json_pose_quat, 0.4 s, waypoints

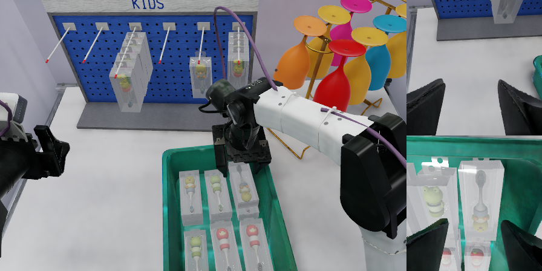R 324 -54 102, 23 5 -97, 13 -99 -2, 62. L 267 327 275, 96 -10 -25, -11 -99 1, 66. Camera -122 -4 751, 65 5 -76, 2 -100 -4
{"right": {"position": [0.324, -0.054, 0.102], "rotation": [0.017, -0.991, -0.062, -0.119], "gripper": 0.062}, "left": {"position": [0.267, 0.327, 0.275], "rotation": [0.035, 0.791, -0.040, 0.610], "gripper": 0.066}}

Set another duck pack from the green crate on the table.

{"right": {"position": [0.320, -0.061, 0.093], "rotation": [0.002, -0.992, -0.064, -0.111], "gripper": 0.063}}
